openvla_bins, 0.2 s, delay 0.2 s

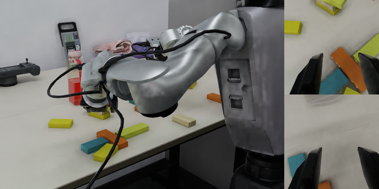R 41 -59 1086, -24 50 83, 92 -15 36, 42. L -94 34 802, -2 38 92, 100 1 2, 42. Camera 386, 0 -94 -34

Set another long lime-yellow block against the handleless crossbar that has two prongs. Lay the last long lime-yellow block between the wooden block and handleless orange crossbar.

155 120 150 123 167 141 135 126 119 156 132 80 113 136
